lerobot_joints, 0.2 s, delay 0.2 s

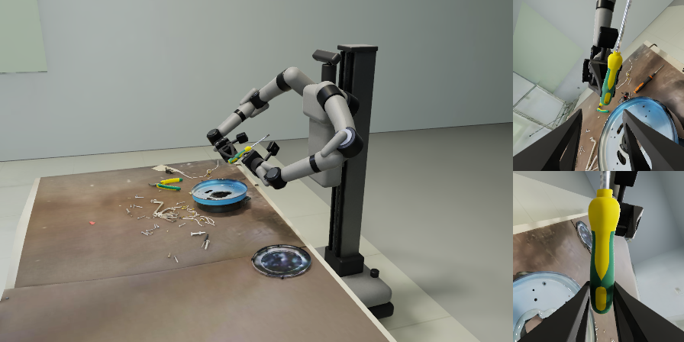R joints -37 55 -55 -82 -21 -76 -6, 362 -101 196, -7 99 -15, 51 16 85, 23. L joints -31 62 -60 -110 -12 -49 -3, 336 8 227, 8 -100 -1, -64 -4 -77, 45. Camera 923 1697 825, -33 -88 -34, -94 35 0
{"right_j1.pos": -36.9, "right_j2.pos": 54.9, "right_j3.pos": -54.9, "right_j4.pos": -81.6, "right_j5.pos": -20.9, "right_j6.pos": -75.7, "right_j7.pos": -5.8, "right_grip.pos": 25, "left_j1.pos": -30.8, "left_j2.pos": 61.8, "left_j3.pos": -60.1, "left_j4.pos": -109.8, "left_j5.pos": -11.5, "left_j6.pos": -49.2, "left_j7.pos": -3.1, "left_grip.pos": 50}

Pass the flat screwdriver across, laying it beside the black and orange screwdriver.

{"right_j1.pos": -43.6, "right_j2.pos": 54.9, "right_j3.pos": -44.8, "right_j4.pos": -73.1, "right_j5.pos": -37.3, "right_j6.pos": -87.5, "right_j7.pos": -15.9, "right_grip.pos": 0, "left_j1.pos": -33.0, "left_j2.pos": 71.9, "left_j3.pos": -66.8, "left_j4.pos": -117.0, "left_j5.pos": 7.2, "left_j6.pos": -31.0, "left_j7.pos": -1.0, "left_grip.pos": 51}
